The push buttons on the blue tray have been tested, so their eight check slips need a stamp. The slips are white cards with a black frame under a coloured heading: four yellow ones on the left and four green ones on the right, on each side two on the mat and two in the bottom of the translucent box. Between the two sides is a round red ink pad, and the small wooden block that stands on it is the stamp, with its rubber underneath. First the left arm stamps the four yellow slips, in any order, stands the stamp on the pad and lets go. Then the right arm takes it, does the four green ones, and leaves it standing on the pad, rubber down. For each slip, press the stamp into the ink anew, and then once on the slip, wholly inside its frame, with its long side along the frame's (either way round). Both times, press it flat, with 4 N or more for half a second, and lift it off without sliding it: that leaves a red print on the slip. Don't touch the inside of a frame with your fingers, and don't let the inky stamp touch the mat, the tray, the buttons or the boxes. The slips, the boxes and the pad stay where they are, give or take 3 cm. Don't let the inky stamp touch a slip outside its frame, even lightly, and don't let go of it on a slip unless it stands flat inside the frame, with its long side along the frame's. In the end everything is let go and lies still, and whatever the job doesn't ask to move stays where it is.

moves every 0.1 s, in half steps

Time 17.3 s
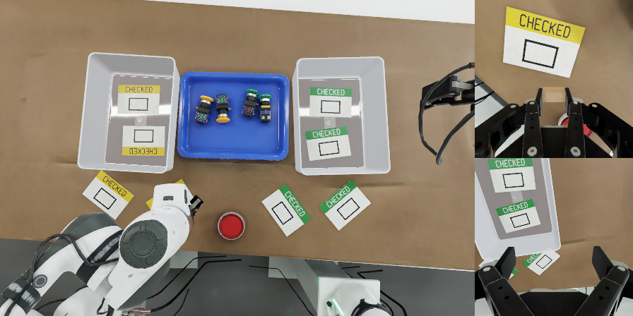C587 R598622283505600498599495489088e599563165 L466686221500600496567503575035e398562145

L425528520508532500490
L437532519508530500490
L449532517510526501490
L457528514510524501490
L463524514510520503490
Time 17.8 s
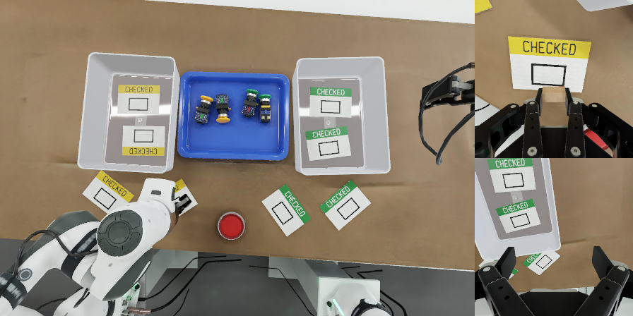C587 R598622283505600498599495489088e599563165 L457691223502600495579501561035e395562145

L471518514510514503490
L477520513510508503490
L481522513510506503490
L483526511510504505490
L483530511508504506490
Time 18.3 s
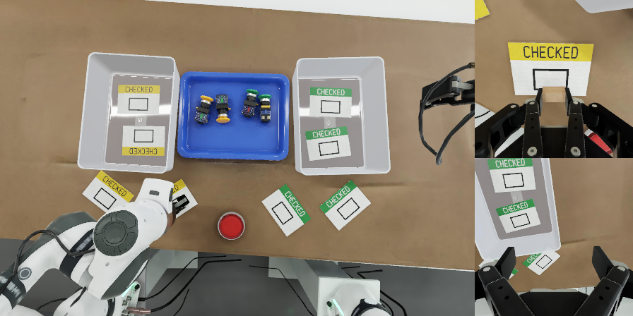C587 R598622283505600498599495489088e599563165 L455693224503600496581500558035e395562146

L485530511508504506490
L487526513508504506490
L489522513508504506490
L489520513506504506490
L489518513506504506490
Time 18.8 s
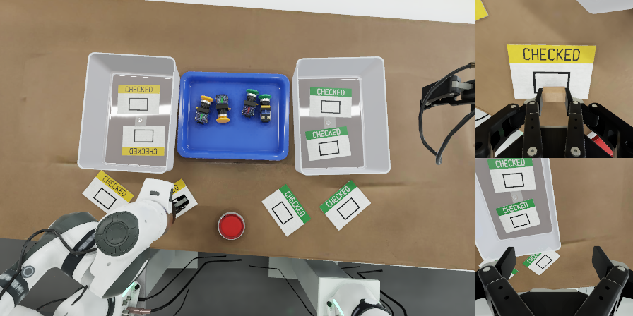C587 R598622283505600498599495489088e599563165 L455695224503600497582500558035e396562146

L489514511506502506490
L492510508
L494504506
hold
hold
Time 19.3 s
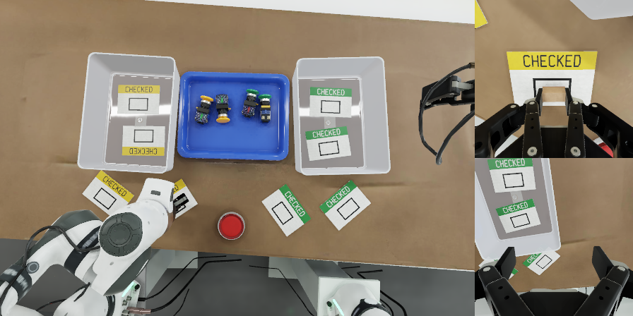C587 R598622283505600498599495489088e599563165 L453697225500600499582500557035e397562148

hold
hold
hold
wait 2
L500504500
L500510500
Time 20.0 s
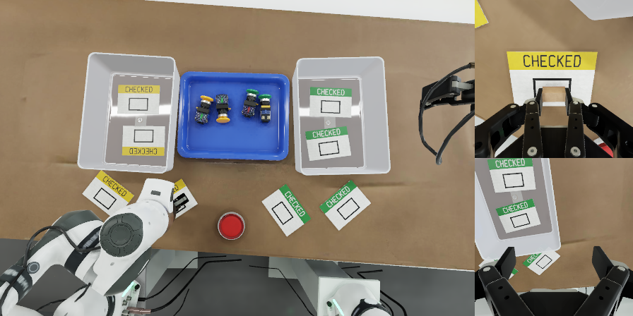C587 R598622283505600498599495489088e599563165 L453697225500600500582500557035e397562148

L500516500
L500522498
L500528498496500500490
L500532498
L498536496
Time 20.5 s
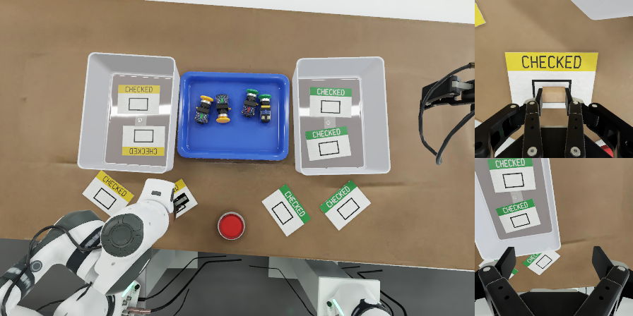C587 R598622283505600498599495489088e599563165 L453698225500600500582500557035e397562148

L496544492494500502490
L493544490494500502490
L491544488494500502490
L491544488494500502490
L491544488494500502490
L491544488494500502490
L491544488494500502490
L491544488494500502490
L491544488494500502490
L491494488496500500490
L491446488498500500490
L517432481498512500490
L545420476498522500490
L561428473498528498490
L578448468498534498490
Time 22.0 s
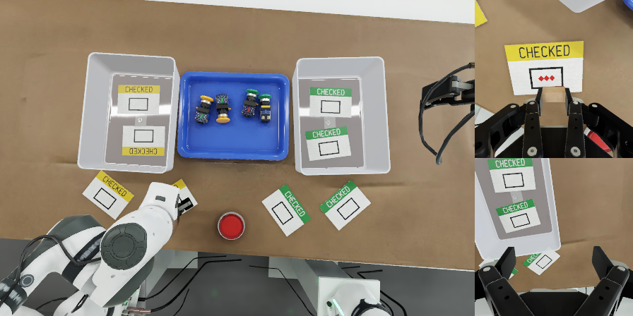C587 R598622283505600498599495489088e599563165 L458689224500600502586499551035e395563143

L586464466496536498490
L586476466494536498490
L592484465492536500490
L598490465490538501490
L596496467488536501490
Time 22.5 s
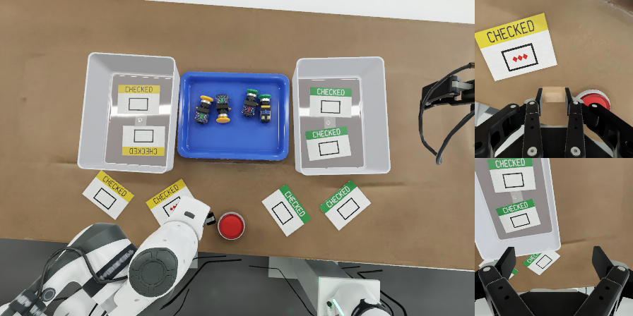C587 R598622283505600498599495489088e599563165 L473685219501600505595498532035e396562145

L599502469488538503490
L601504469488538503490
L597506471490536503490
L587514476490536503490
L571520480492532504490
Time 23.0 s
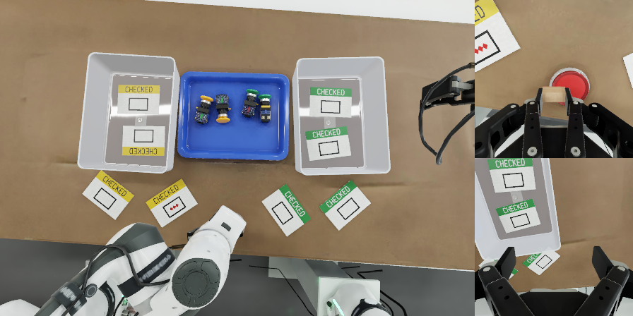C587 R598622283505600498599495489088e599563165 L489685214501600503599498513035e403562152

L559522485492530504490
L549522487494526502490
L544518490494522500490
L534512492494516500490
L524514495496512500490
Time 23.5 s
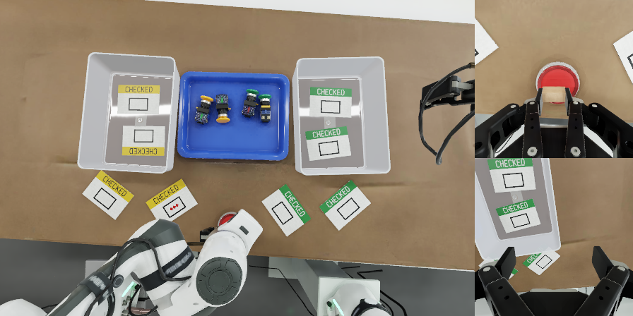C587 R598622283505600498599495489088e599563165 L495689212500600501600500502035e408562158

L520516497496510500490
L516518497496508500490
L516522497496508498490
L514524497496506498490
L512520497496506500490
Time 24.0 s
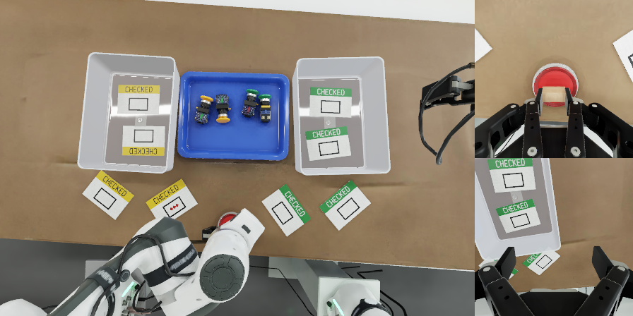C587 R598622283505600498599495489088e599563165 L496691212500600501600500501035e409563160

L510514495496506500490
L510508497498506500490
L510504497
L510504497
L510504495
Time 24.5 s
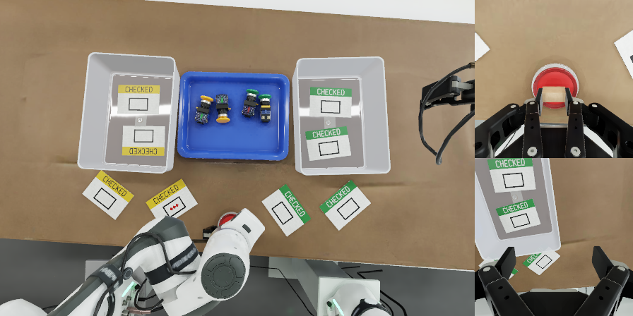C587 R598622283505600498599495489088e599563165 L496692212500600501600500500035e410563161

L508504498
L508502498
L506502502
L504500502
hold
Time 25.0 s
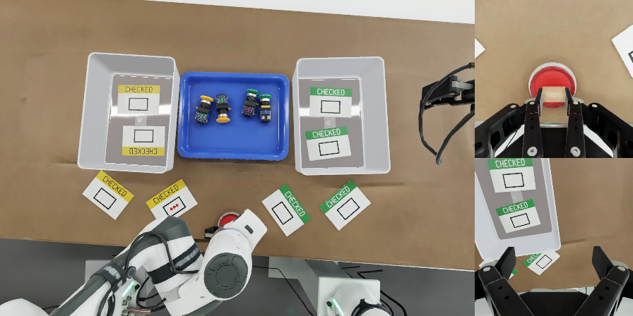C587 R598622283505600498599495489088e599563165 L497693212500600500600500498035e411563161

hold
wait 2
L498506498
L498512498
L498518498
L498524500
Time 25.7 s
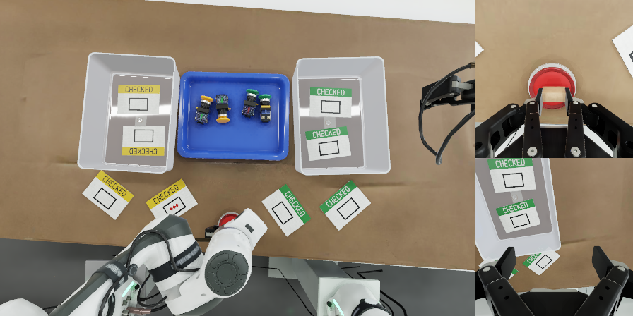C587 R598622283505600498599495489088e599563165 L497694212500600499600500498035e411563162

L498526500498500502490
L496528500
L492534498
L490544497
L488544495
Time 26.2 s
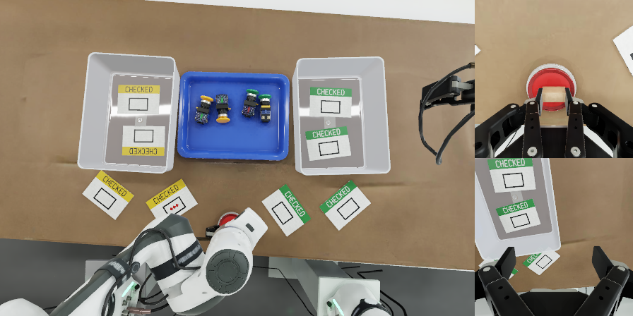C587 R598622283505600498599495489088e599563165 L498695212500600499600500498035e412563163

L486544495
L486544495
L486544495
L486544495
L486544495
L486544495
L486544495
L486494495
L486446495500498500490
L456438500500504500490
L428434504500510500490
L408442505500514498490
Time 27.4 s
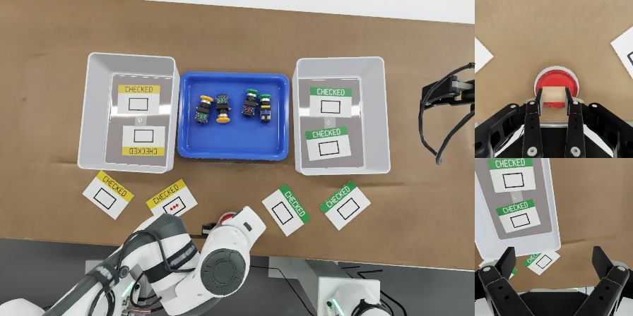C587 R598622283505600498599495489088e599563165 L494689214499600500600501493035e408563160

L392460502498514498490
L382476496498514498490
L380484494498514498490
L380490494498516498490
L382490494498516498490
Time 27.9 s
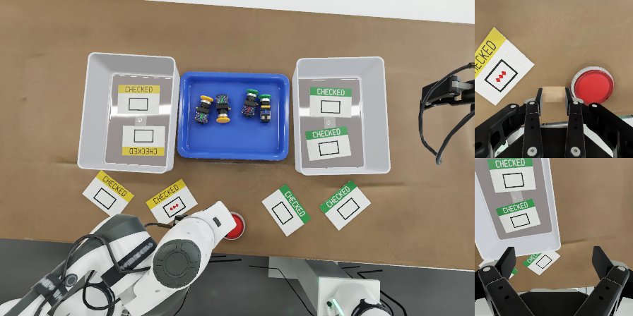C587 R598622283505600498599495489088e599563165 L476686219499600500598501481035e398562151

L382492496498516498490
L382492496498516498490
L382494496500516498490
L382494498500516498490
L412494493500510498490
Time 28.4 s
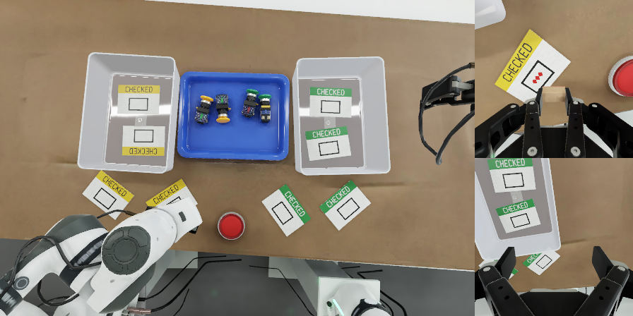C587 R598622283505600498599495489088e599563165 L459686222500600499595500469035e390563144

L410494495502510500490
L406496497502512500490
L390498502502516502490
L380500506502518502490
L378500504504518502490
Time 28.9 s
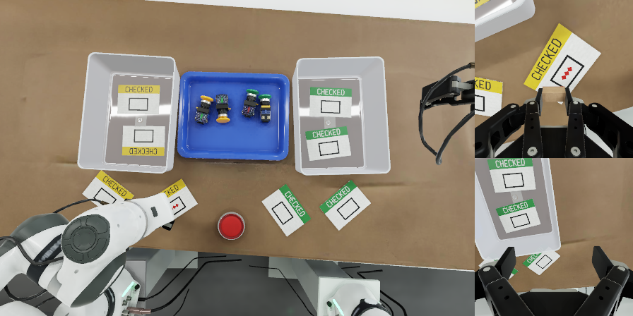C587 R598622283505600498599495489088e599563165 L443686225500600498591499460035e385564139

L380500502504518500490
L384502500504518500490
L386502500504518500490
L388504500504518502490
L390506498502518502490
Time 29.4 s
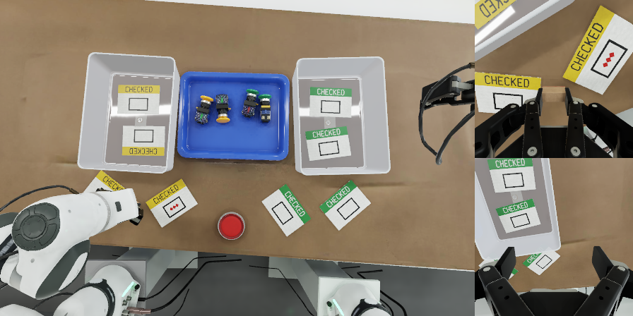C587 R598622283505600498599495489088e599563165 L424688229500600499586499448035e381566133

L390508498502518502490
L394508497502518500490
L423506492502512500490
L433508491502506500490
L441512491
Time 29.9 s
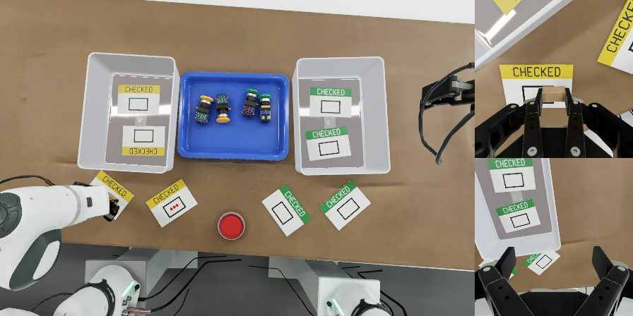C587 R598622283505600498599495489088e599563165 L409690232500600498581499441035e380567132

L442514493
L446516495
L454516496
L468514496
L480518495
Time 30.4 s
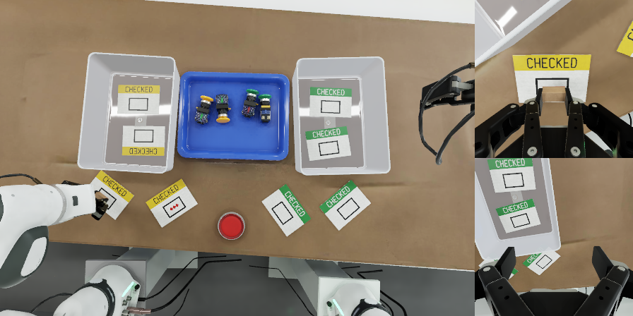C587 R598622283505600498599495489088e599563165 L401691232500600498581498441035e380567131

L486522495
L490528493
L488530493
L488530493
L488528493
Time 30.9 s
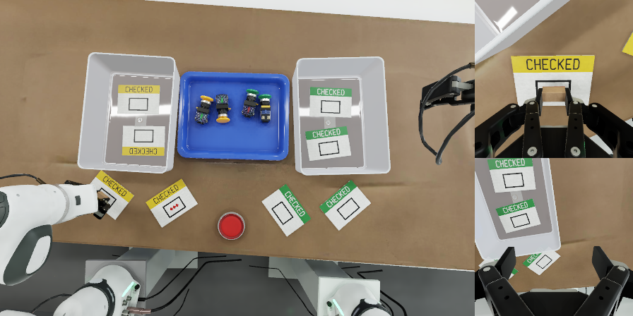C587 R598622283505600498599495489088e599563165 L401694232500600498580498441035e381566134

L488520493e498500502
L490514493e496502496
L492510492
L498506494
L500506494
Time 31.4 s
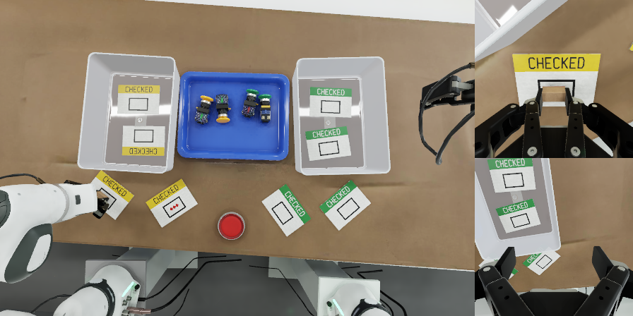C587 R598622283505600498599495489088e599563165 L399696232500600498580499441035e381566135

L502506494
L502506492
L502502494
L500500496
hold
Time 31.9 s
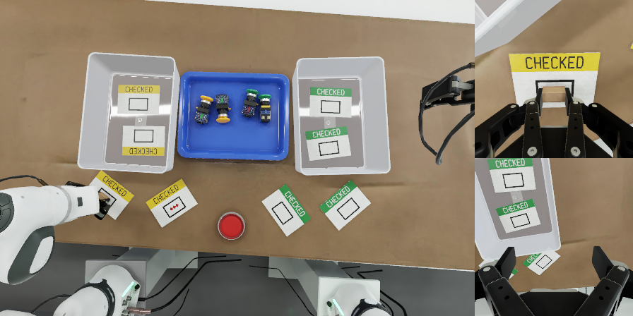C587 R598622283505600498599495489088e599563165 L399697231500600498580499440035e381566135

L500496500
L500496500
L500496498
L500496498
L500496498
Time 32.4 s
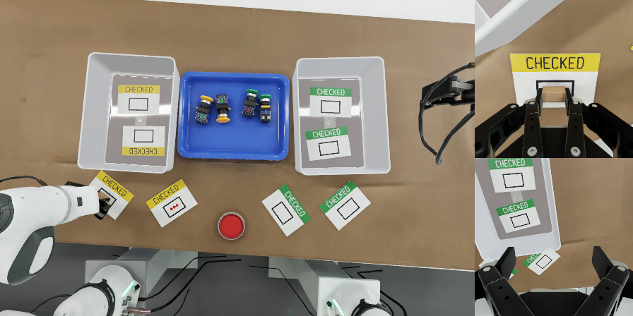C587 R598622283505600498599495489088e599563165 L400697232500600499581500441035e381566135

L500496498
hold
hold
L496500498
L496506498
L496512498
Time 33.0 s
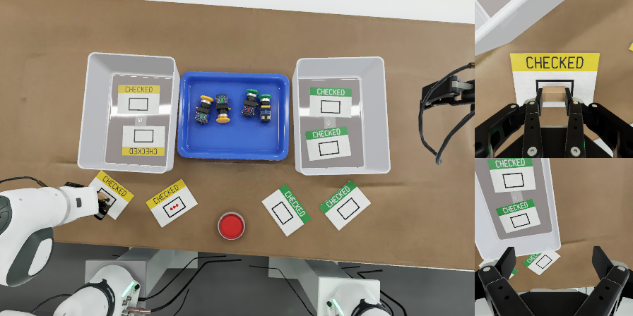C587 R598622283505600498599495489088e599563165 L400696231500600500581500441035e381566134

L498518498
L498522502
L498528504
L498532506
L496538502496500502490
